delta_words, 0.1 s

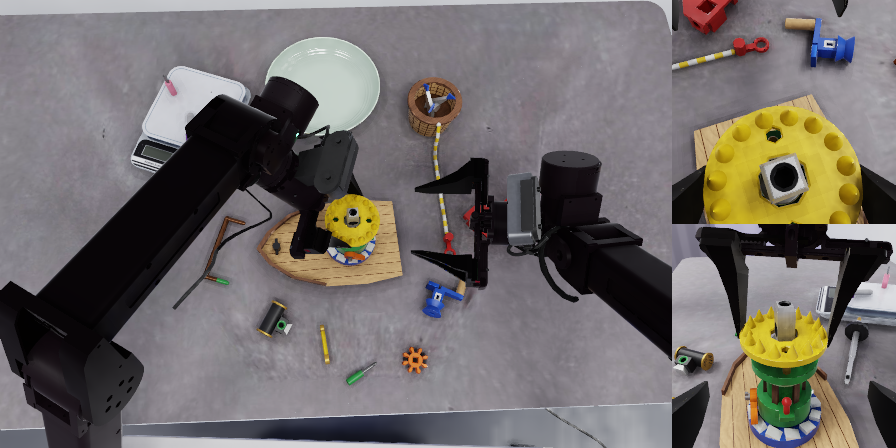R 115 605 207, -97 20 11, 11 -1 99, 87. L 18 621 216, 62 77 -16, -23 -2 -97, 76. Camera 748, 0 95 32, 100 0 0

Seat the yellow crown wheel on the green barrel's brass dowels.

R right 0 tipaway 0 open 1 L down 1 away 1 tipaway 1 close 40
